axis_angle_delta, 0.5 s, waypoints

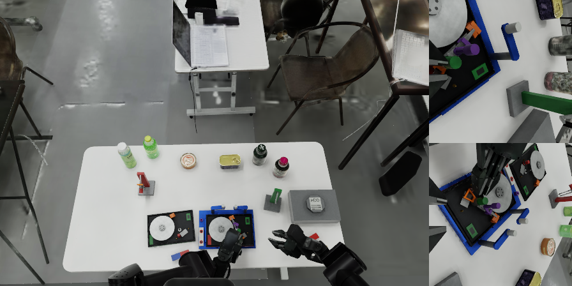R 386 -271 131, 40 66 -63, 85 -52 0, 24. L 398 -131 60, 67 -37 -64, -44 -89 5, 10. Camera 70 -49 1437, 49 2 -87, 3 -100 0

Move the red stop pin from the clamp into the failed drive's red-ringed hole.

right position: 0.0 0.0 0.0; rotation: 0.65 -0.74 0.15 0.1; gripper: 2.4
left position: -0.1 0.0 -0.9; rotation: -0.20 0.13 -0.97 0.2; gripper: 0.0
